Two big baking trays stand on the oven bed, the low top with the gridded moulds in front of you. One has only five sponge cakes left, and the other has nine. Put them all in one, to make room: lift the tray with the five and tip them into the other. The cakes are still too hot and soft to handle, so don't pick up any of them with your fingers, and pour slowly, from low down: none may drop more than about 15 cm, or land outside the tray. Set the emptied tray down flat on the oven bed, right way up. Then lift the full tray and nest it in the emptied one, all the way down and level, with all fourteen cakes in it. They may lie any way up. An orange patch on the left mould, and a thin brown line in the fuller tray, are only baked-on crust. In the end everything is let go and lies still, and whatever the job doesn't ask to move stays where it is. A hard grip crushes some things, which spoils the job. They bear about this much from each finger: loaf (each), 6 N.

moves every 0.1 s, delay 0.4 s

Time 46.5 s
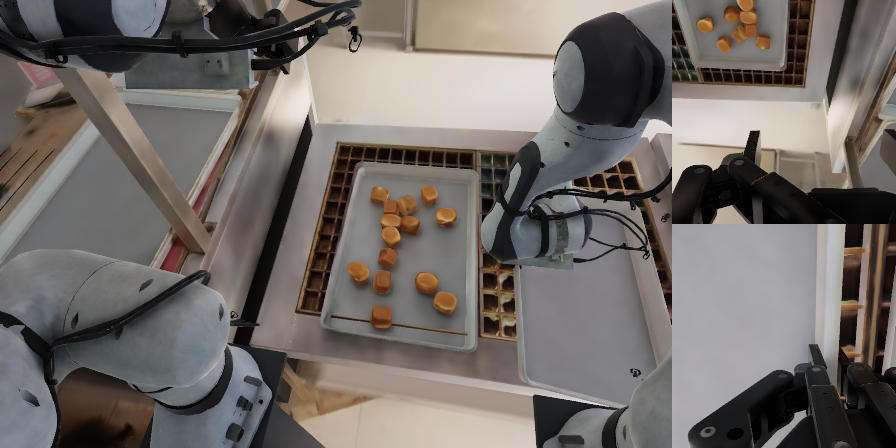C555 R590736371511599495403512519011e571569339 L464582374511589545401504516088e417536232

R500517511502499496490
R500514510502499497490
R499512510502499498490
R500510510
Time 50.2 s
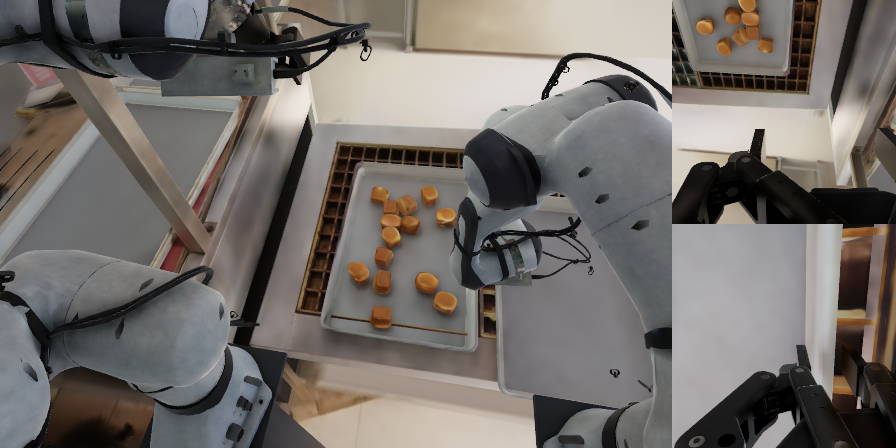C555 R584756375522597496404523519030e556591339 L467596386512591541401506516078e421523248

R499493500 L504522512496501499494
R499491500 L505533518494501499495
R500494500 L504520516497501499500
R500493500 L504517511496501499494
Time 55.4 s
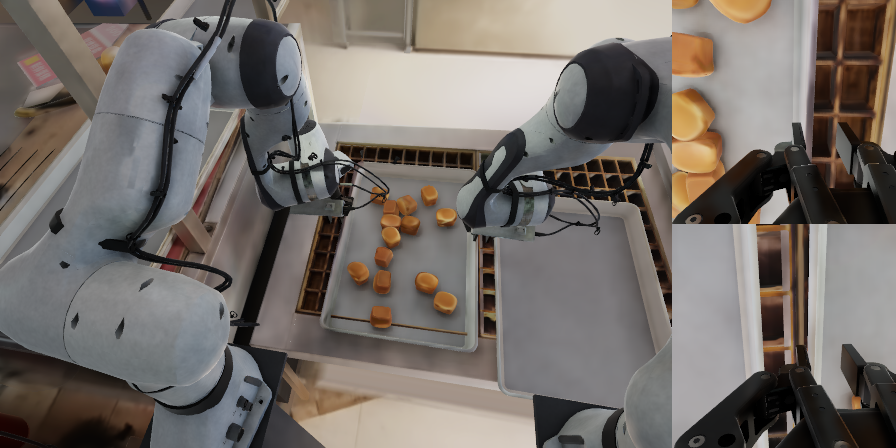C555 R575739397495600500402495519030e581577342 L476735416511599497402511519030e455573367

R500502500 L501507502
R500502500 L501507501
R500502500 L501505501
R500502500 L501502501
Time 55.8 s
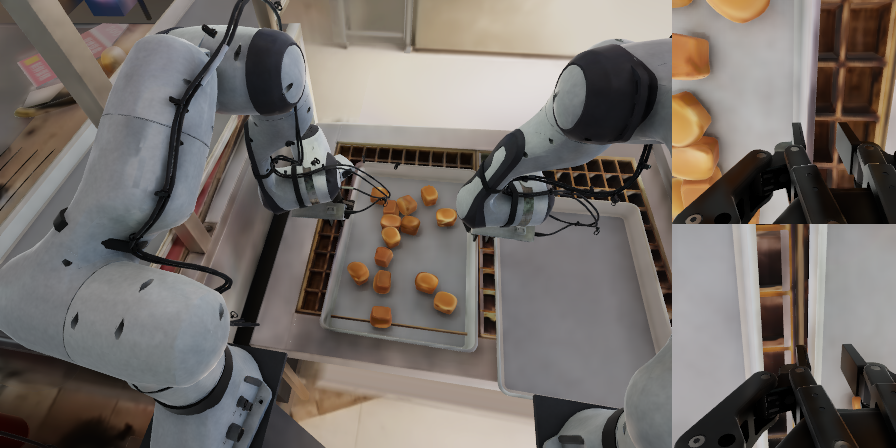C555 R574740397495600500402495519030e581577342 L476738416510599497402511519030e455575367

hold
hold
hold
hold
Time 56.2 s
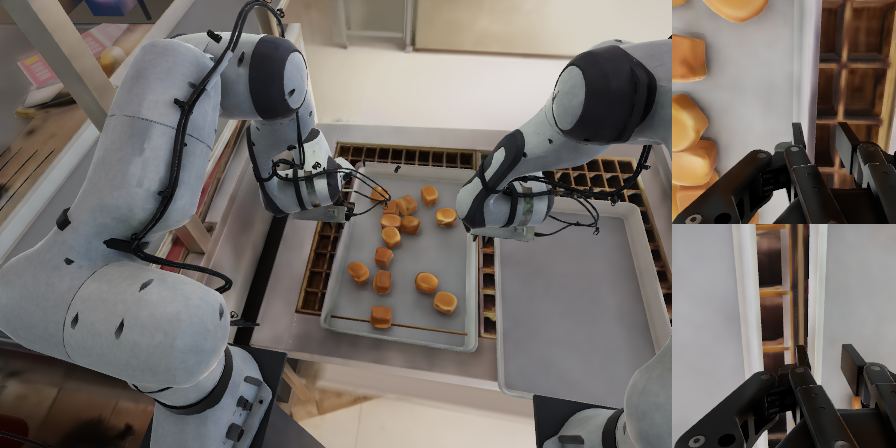C555 R574740397495600500402495519030e581578342 L476740416510599498402511519030e456577367

hold
R500504500 L500503500
R500507500 L501506500
R500513501 L502513500
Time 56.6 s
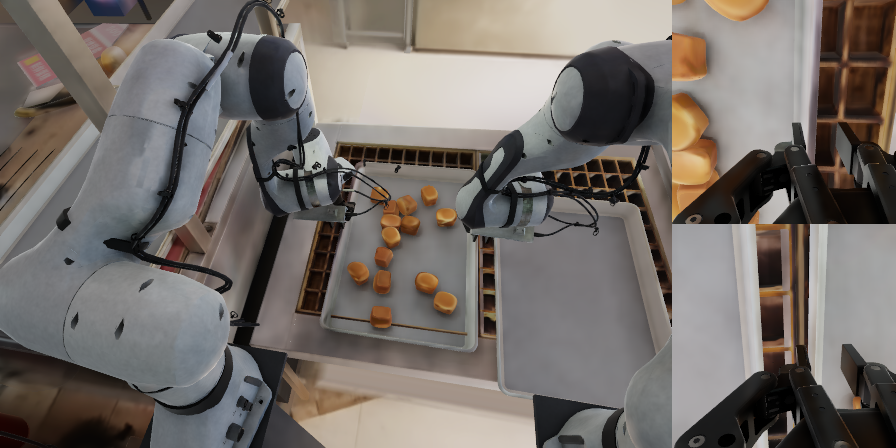C555 R574740397495600500402495519030e581579342 L477740416510599498402511519030e456578367

R499516501 L502518501
R499518501 L502520501
R499517501 L502518501
R499513502 L502513501
R499510502 L501511501
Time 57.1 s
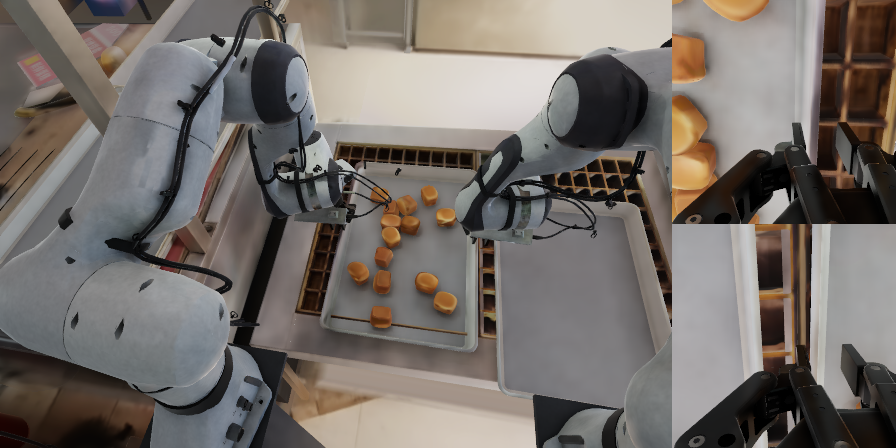C555 R574745397495600499402495519030e581582342 L477744416510599497402511519030e456581368

R500508501 L501509501
R500508500 L501509501
R500507501 L501508500
R499505501 L501506500
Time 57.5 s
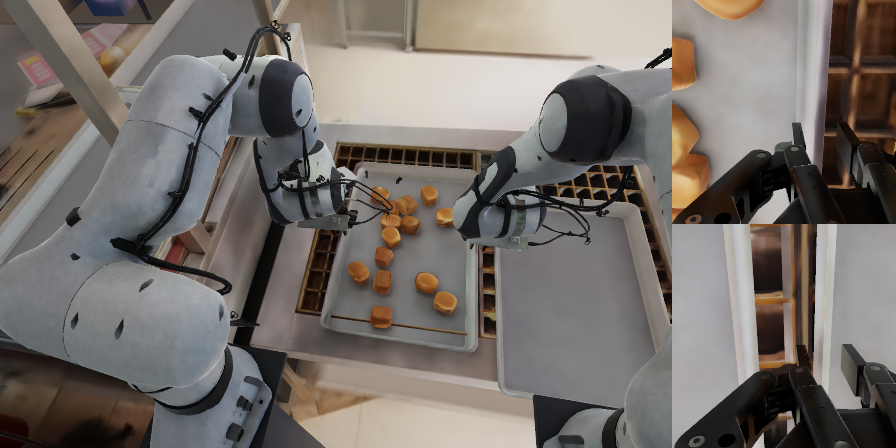C555 R574751397495600500402495519030e581588343 L478750416510599498402511519030e456587368

R499505501 L501506500
R500506500 L501507501
R500505501 L500506500
R500502501501500500470 L500503500500500500470
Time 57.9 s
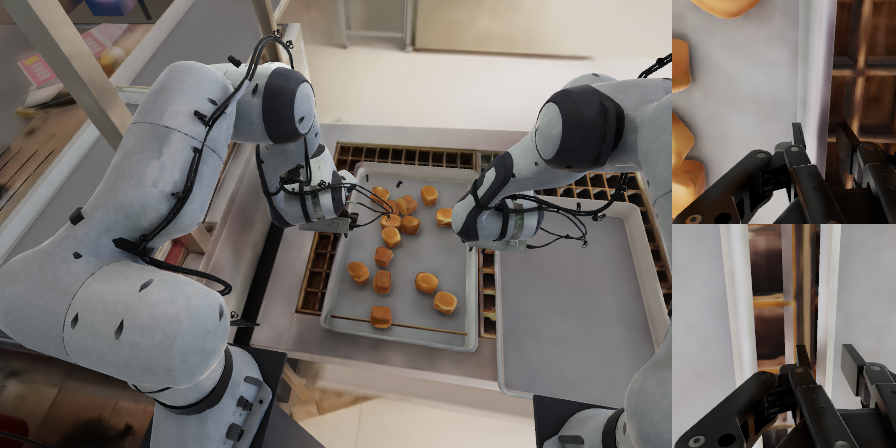C555 R574754397495600500402495519030e580591343 L478753416510599498402511519030e456590368

R500499501501500500470 L500500501500500500470
R500499500501500500474 L500500501500500500474
R500499499500500500484 L500500500500500500484
R499499499500500500487 L500500500500500500489
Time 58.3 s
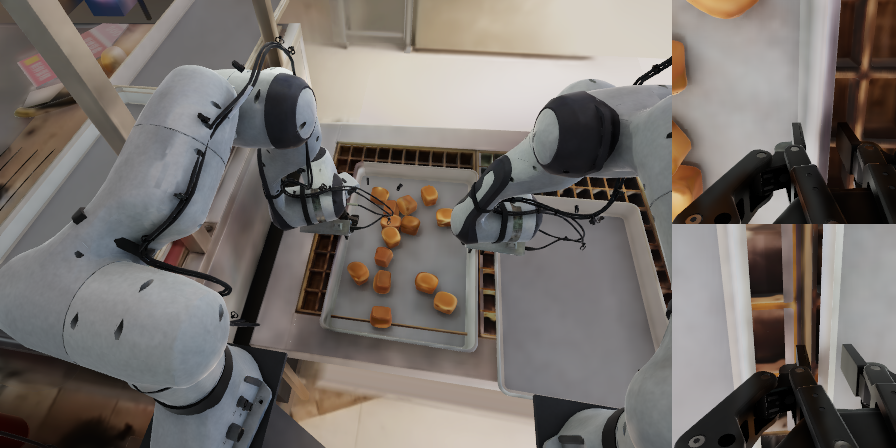C555 R574755397495600500402495519026e580593343 L478755416510599498402511519026e457592368

R499499499500500500487 L500500500500500500489
R499499499500500500487 L500500500500500500489
R499499499
R499499500
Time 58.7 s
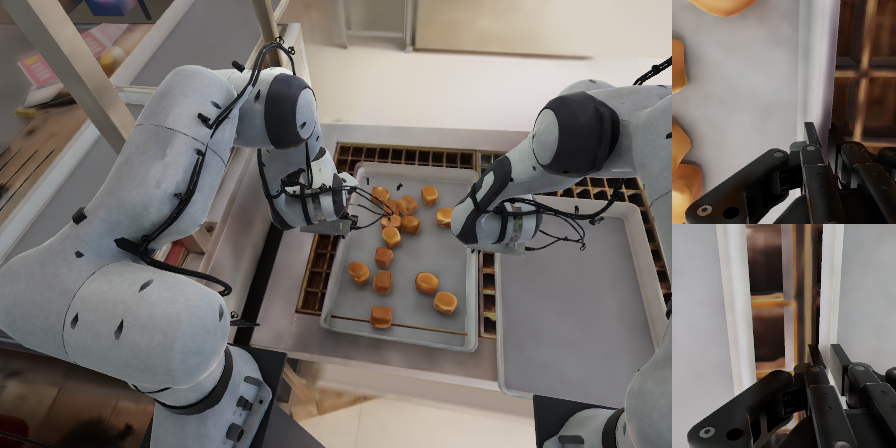C555 R574755397495600501402495519013e580593343 L478755416510599498402511519011e456592368

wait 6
R500495500 L500495500
R500490500 L500490500
R502478500 L502477499
R504470499 L504468499
R516465494 L516462494
R526465489 L527463489
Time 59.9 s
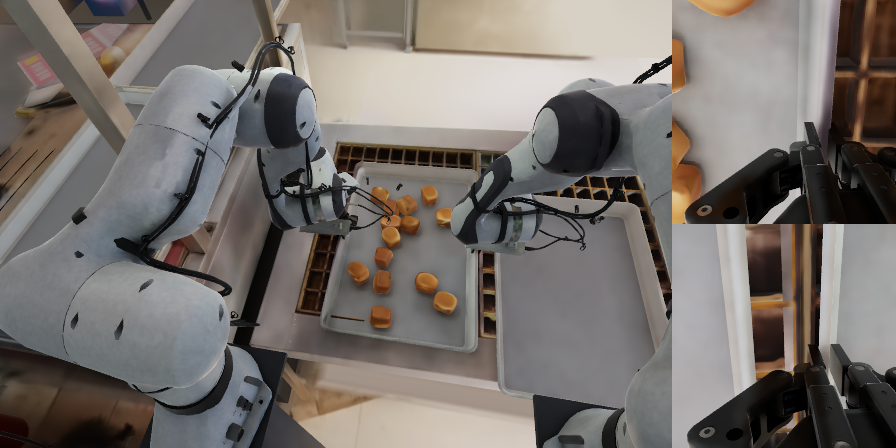C555 R574752397495600500402495519013e580588343 L478753416510599498402511519011e457588368

R535478486 L535475486
R534490486 L534486486
R530498487 L530494487
R530498489 L530495489
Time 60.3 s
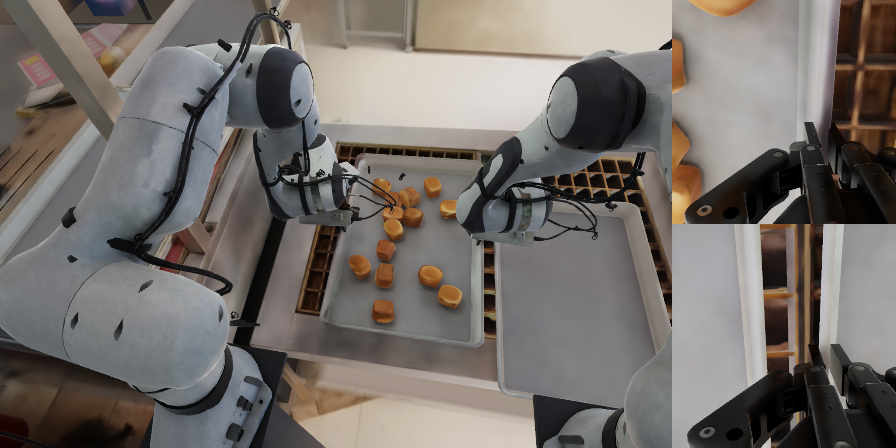C555 R581739394496600500402496519013e585578341 L485739413511599498402511519011e460579366

R532497489 L533494489
R533498488 L533495488
R533500488 L533496488
R532499488 L533497489
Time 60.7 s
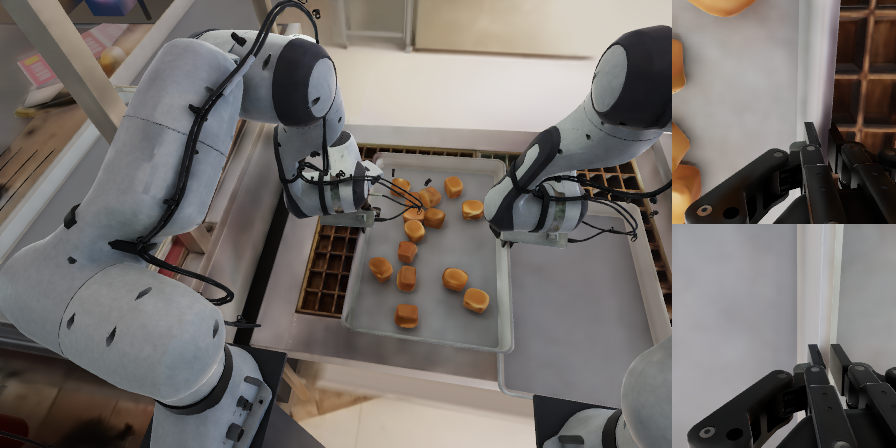C555 R594737389495600500402495519013e594573340 L499737408510599498402511519011e469575361

R532499489 L533497490
R532499488 L533498489
R533499489 L533498489
R533499489 L533498489
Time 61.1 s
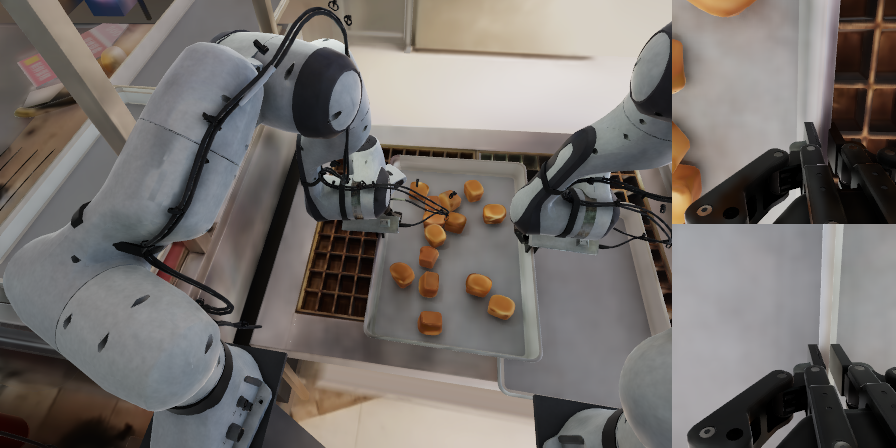C555 R608736383495600500402495519013e603571337 L512736402510599498402511519011e477576356

R533500489 L533498489
R532500488 L533499488
R532500488 L532499489
R533500488 L533499489
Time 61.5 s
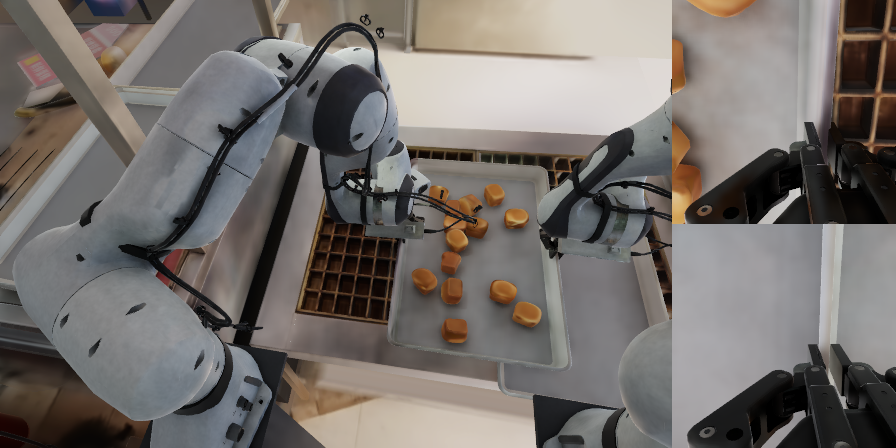C555 R622736378495600500402495519013e612571334 L526736396510599498402511519011e485577351

R533501489 L533499489
R533501489 L533500489
R532502489 L532500489
R532503489 L532501489
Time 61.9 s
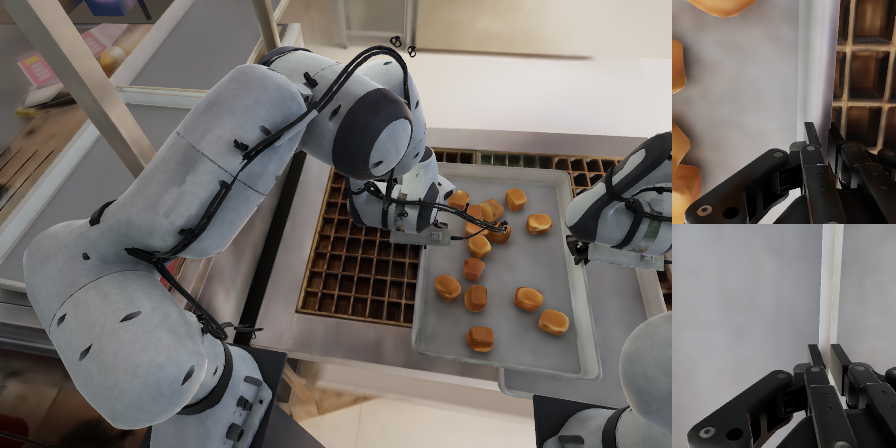C555 R634736373495600500402495519013e620571330 L538736392510599498402511519011e491579345

R533503490 L533500490
R533503490 L534500490
R533503489 L533500489
R533503489 L533501489
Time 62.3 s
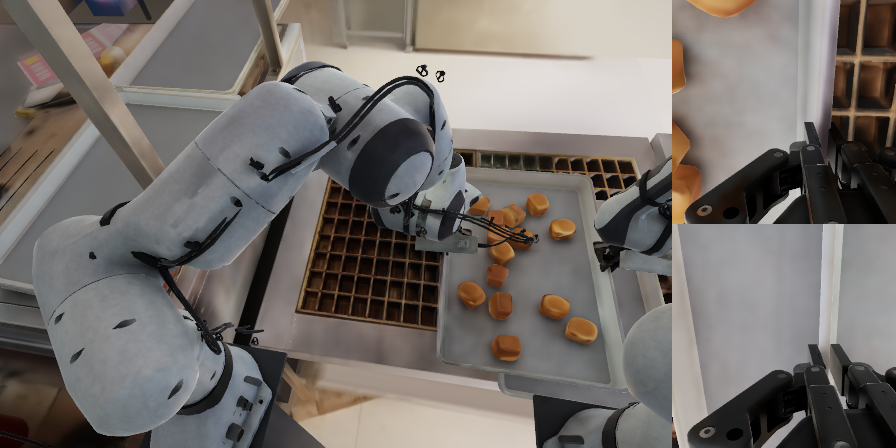C555 R647736367495600500402495519013e629571324 L552737386511599498402511519011e497582339

R533504489 L533502489
R531504490 L531502491
R526505492 L526502492
R517503496 L517501496
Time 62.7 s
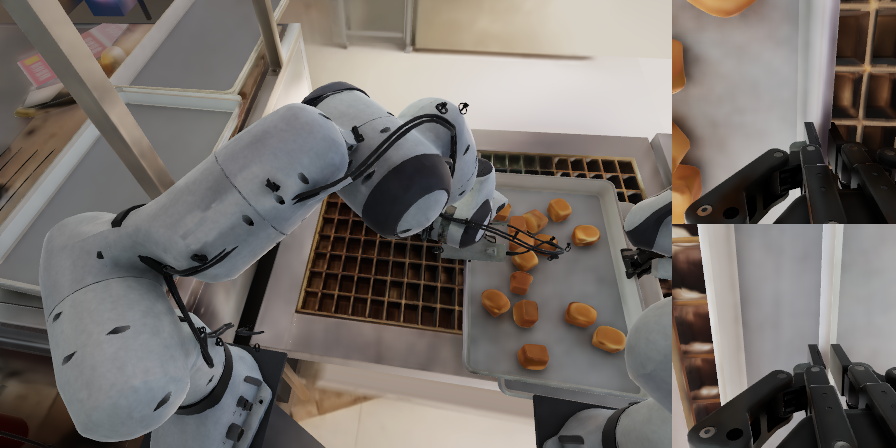C555 R661737362495600500402495519013e636573319 L565737380511599498402511519011e501587333

R513504497 L513501498
R512504497 L512502498
R513505496 L513502496
R512505496 L512502497
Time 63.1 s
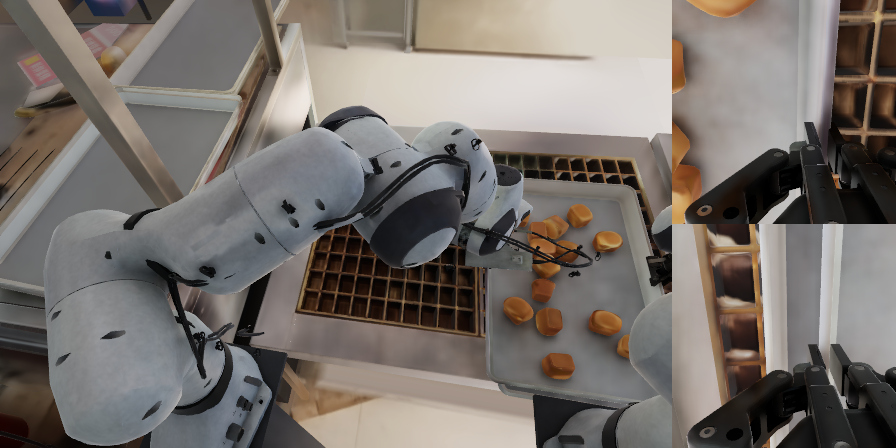C555 R672738358495600500402495519013e641575314 L576739376511599498402511519011e504593328

R509504498 L509501499
R506503500 L507500500
R506504500 L506501500
R506506499 L506502499
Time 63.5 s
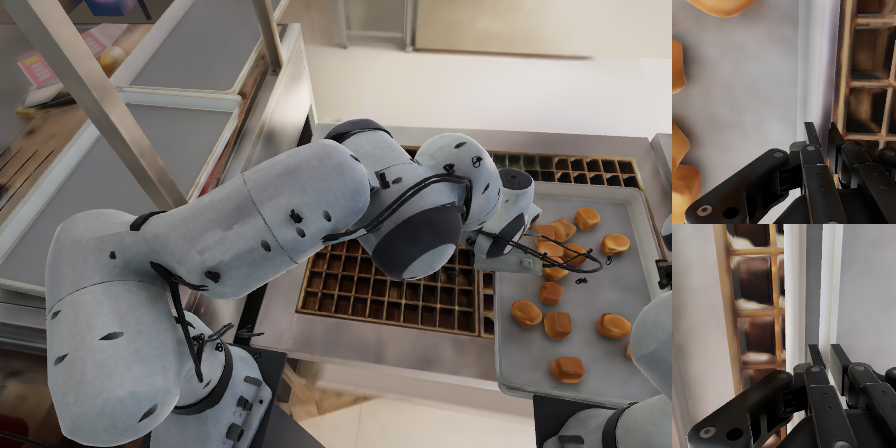C555 R676739356495600500402495519012e643577312 L580740374510599498402511519011e505596327

R506507498 L506504499
R505506499 L505502500
R503503500 L504500501
R502501501 L502497502
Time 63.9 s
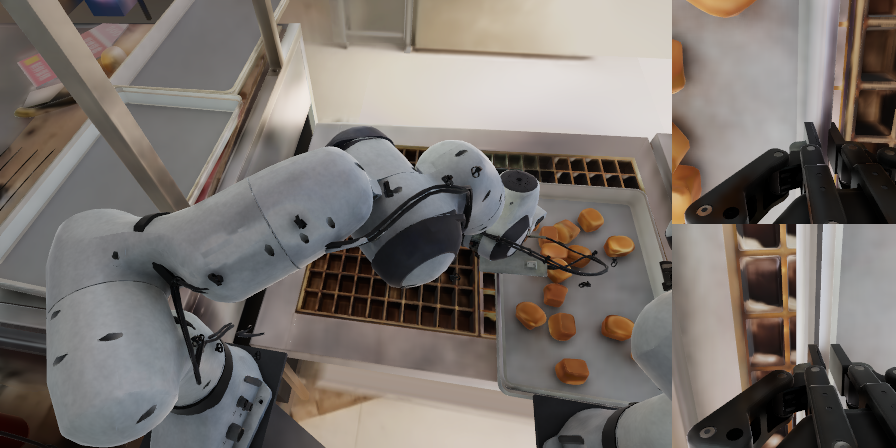C555 R678741355495600500402495519012e644578311 L582741374510599498402511518011e505599326

L502497501
L502498501
L502498501
L501498500
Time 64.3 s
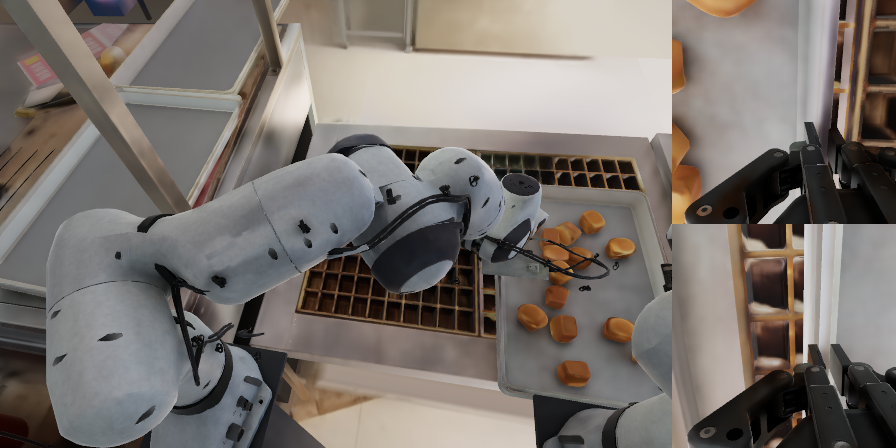C555 R679742355495600500402495519012e645580311 L583743374510599498402511519011e505601325

hold
hold
hold
hold
hold
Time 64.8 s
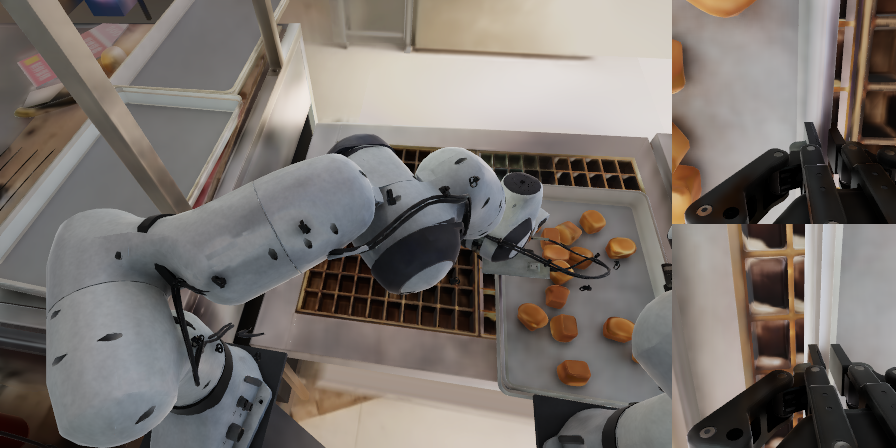C555 R679742355495600500402495519013e645580311 L583742374510599498402510519011e505601325

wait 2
R501503500 L500503500
R501506500 L500506500
R501505500 L501506500
R501505500 L501507501
R501505500 L501507501
R500505500 L500507500
R500506500 L500507500
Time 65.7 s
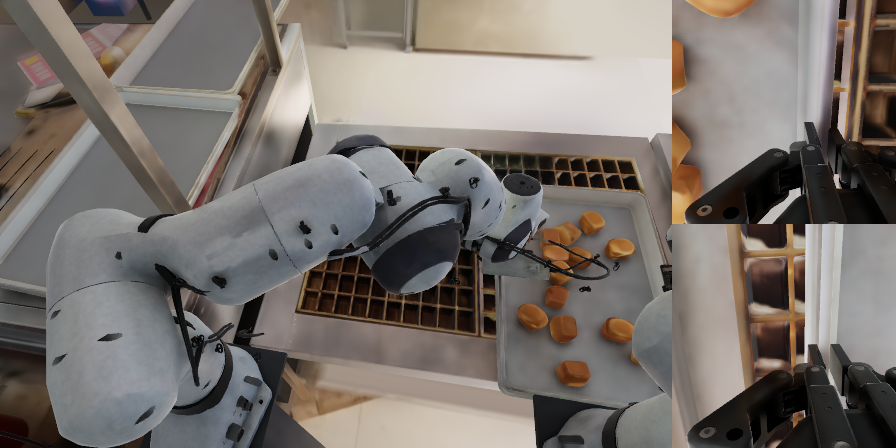C555 R679744355495600501402495519013e645582311 L583743374510599498402510519011e505602325

R501505501 L500507500
R501505501 L500506500
R500505500 L500507500
R500505500 L500507501
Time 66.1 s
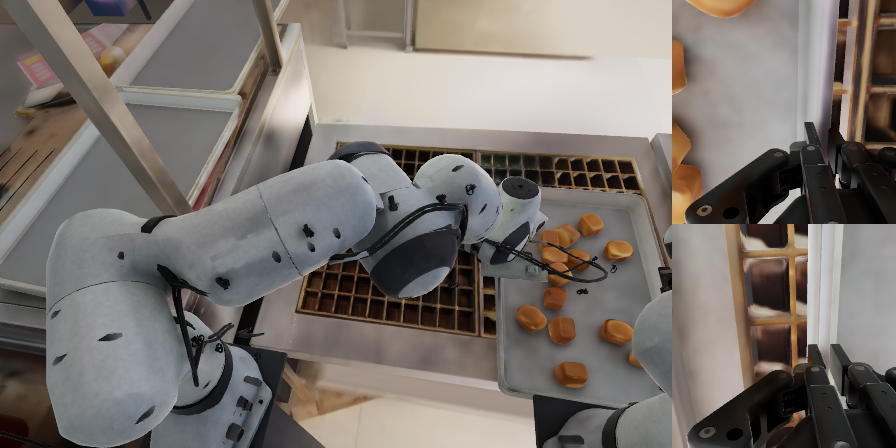C555 R679746355495600501402495519013e646584311 L583746374510599498402510519011e504605325

R501504501 L501507501
R500504501 L500506500
R500503500 L500504500
R500502500 L500504500
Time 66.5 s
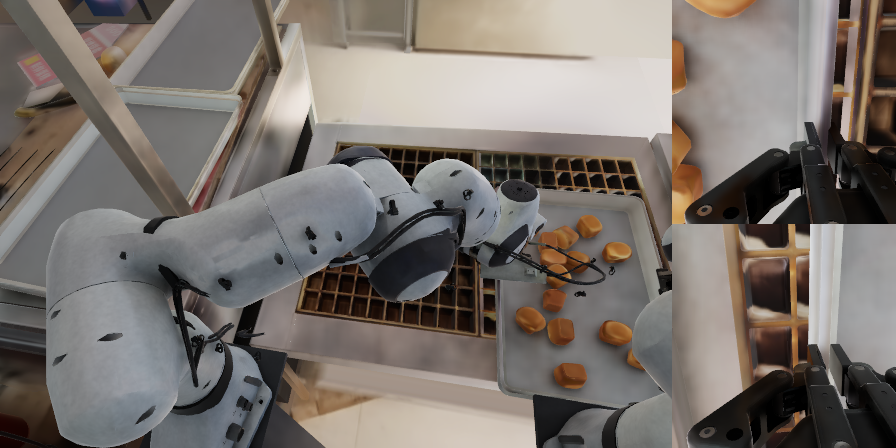C555 R679748355495600501402495519013e646586311 L583748374510599498402511519011e504607325

R500503500 L500504500
R500503500 L500505500
R500503500 L500504500
R500502501 L500504500
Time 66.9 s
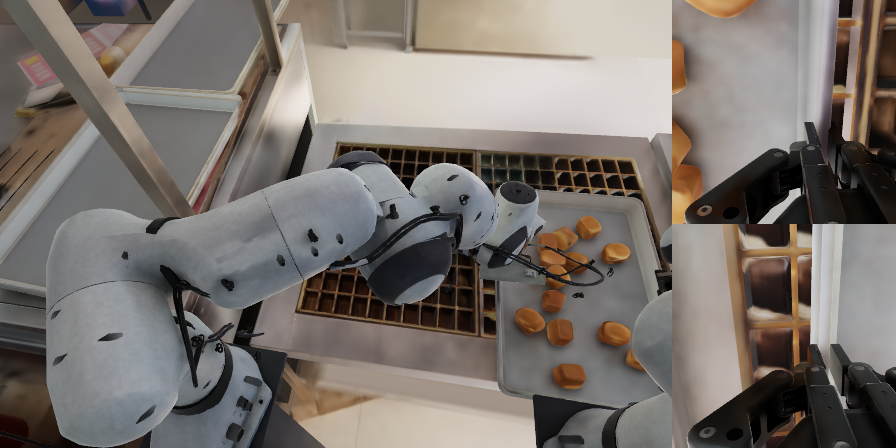C555 R679750355495600501402495519013e646588311 L583749374510599498402511519011e503609325

R500502501 L500504501
R500503500 L500504501
R500503500 L500505500
R500503500 L500505500
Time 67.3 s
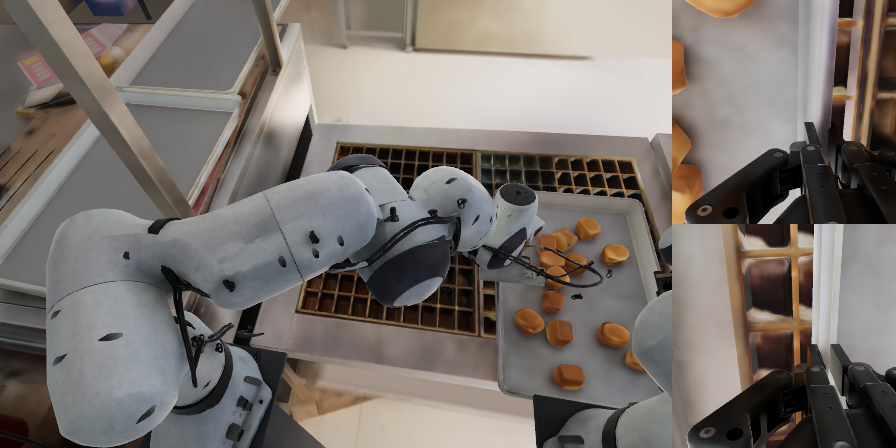C555 R679751355495600501402495519013e646589311 L583750374510599498402511519011e503611325

R500503500 L500504500
R499504500 L499505500
R500500500 L500500500
hold
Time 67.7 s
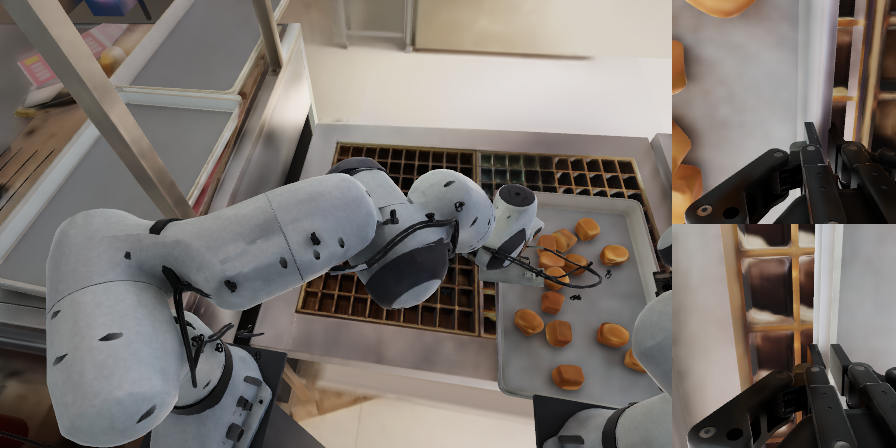C555 R679752355495600501402495519013e646589311 L584751374511599498402511519011e503612325

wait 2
R500500500500500500517 L500500500500500500519
R500500500500500500517 L500500500500500500519
R500500500500500500517 L500500500500500500518
R500501498500500500508 L496504499500500500509
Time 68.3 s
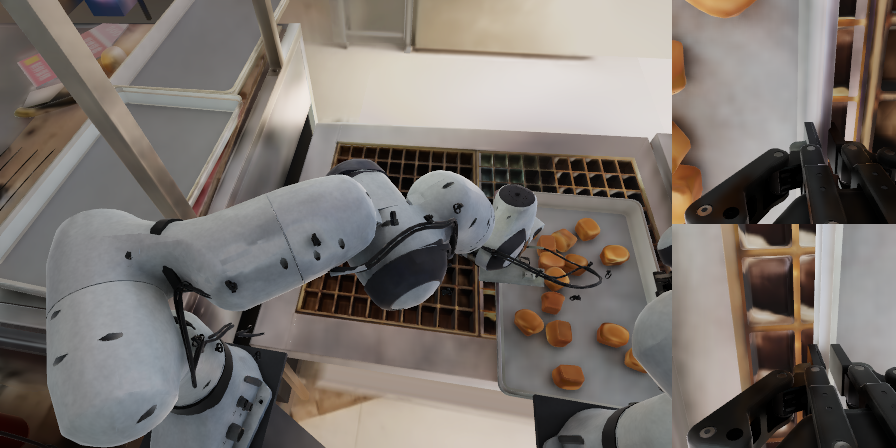C555 R679752355495600501402495519012e646590311 L584752374510599498402511519011e503612325

R500501498 L497504500
hold
hold
hold
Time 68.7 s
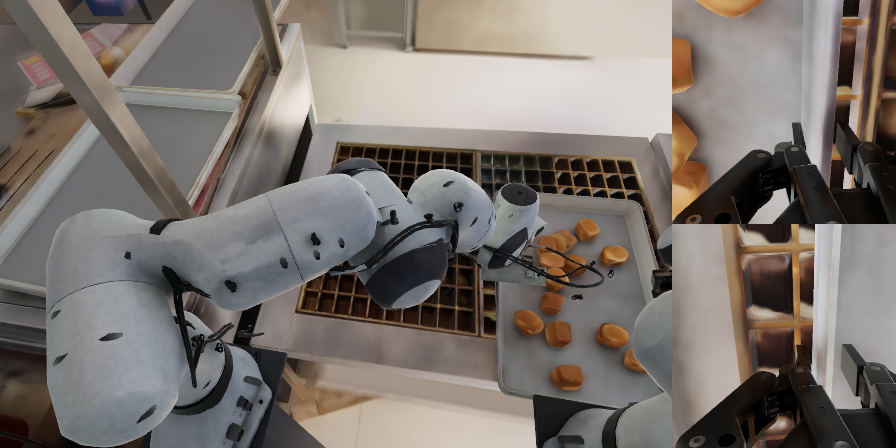C555 R679752355495600501402495519030e646590311 L584751374510599498402511519030e503612325

hold
hold
hold
R500496500 L500496501
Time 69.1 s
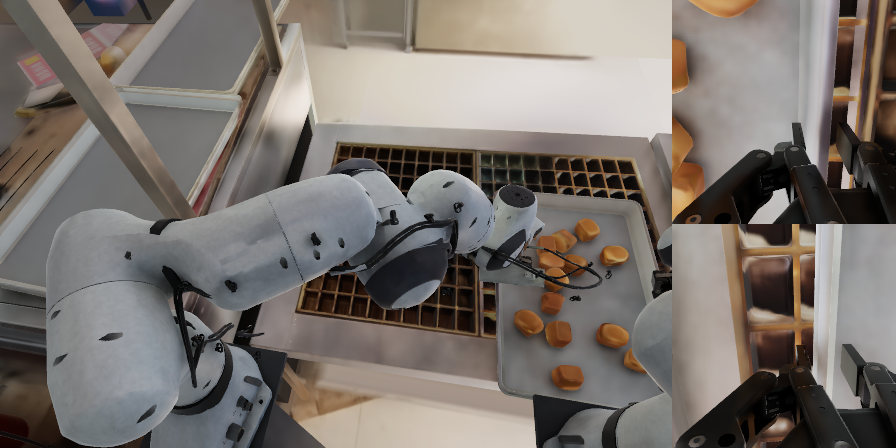C555 R679752355495600501402495519030e646589311 L584752374511599498403511519030e503612325

R500492500 L499493501
R500484499 L498484500
R501478499 L497478499
R500470499 L498470500
R500466499 L498466500
R499463498 L500464501
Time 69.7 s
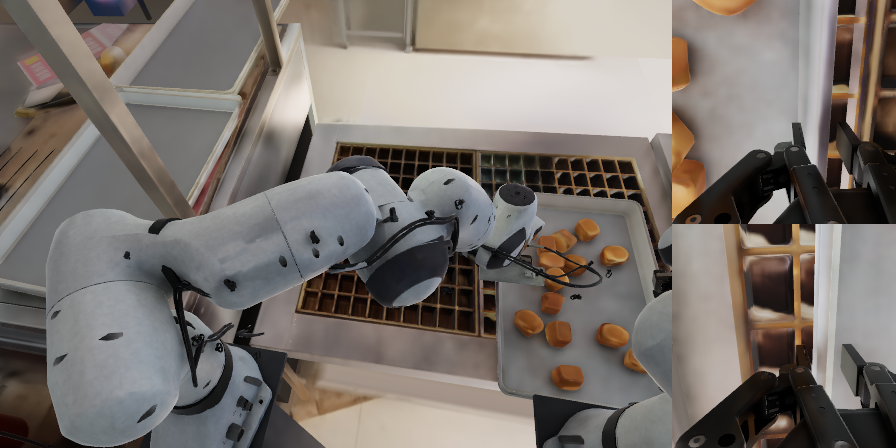C555 R680749355495600501402495519030e646586311 L584749374511599498403511519030e503608326

R500464498 L501465501
R499470498 L502472502
R499476499 L502477502
R499484499 L502485501
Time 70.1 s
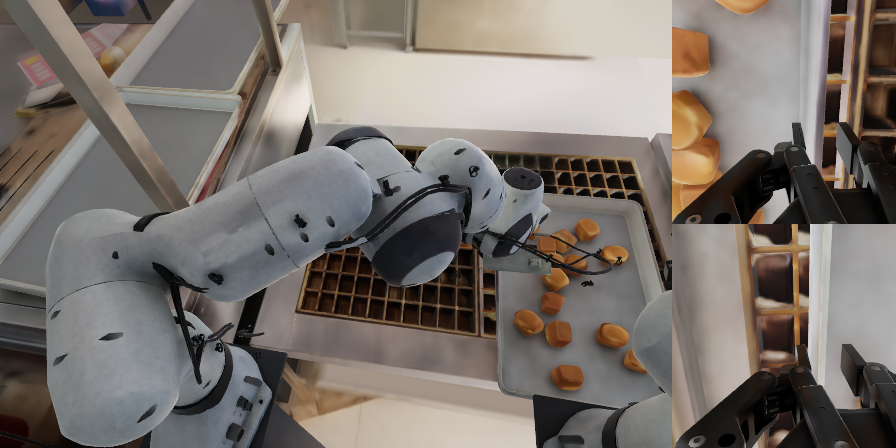C555 R681736355495600501402495519030e645576309 L584735375511599498403511520030e505596326

R499489499 L502490501
R499494499 L500496501
R499498500 L499498500
hold
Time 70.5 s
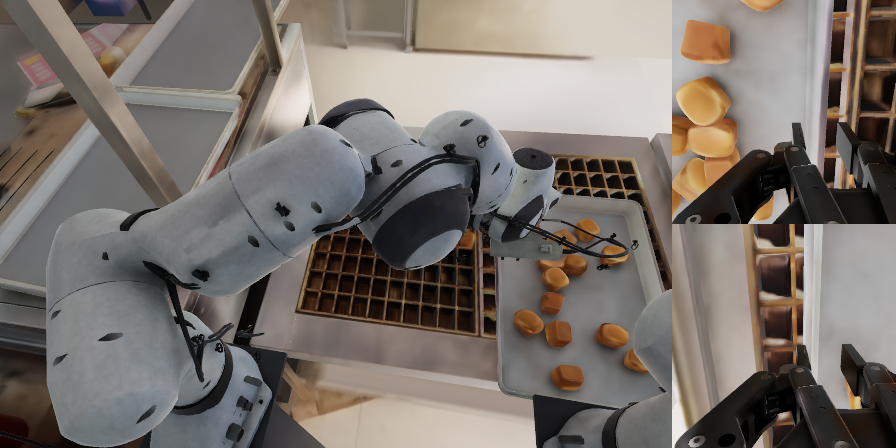C555 R681726355495600501402495519030e644566307 L586725376512599498403512520030e505587326

hold
L498499500
L498499500
hold
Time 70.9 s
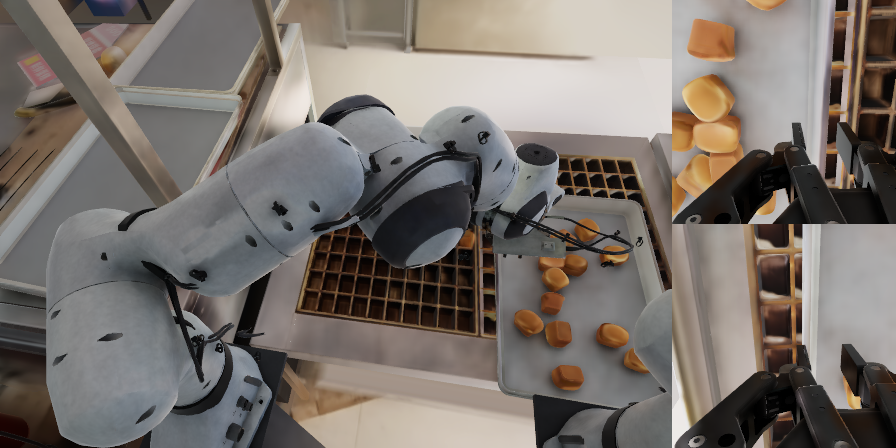C555 R681724355495600501402495519030e644565307 L586725376511599498403512520030e505586326

hold
hold
hold
hold
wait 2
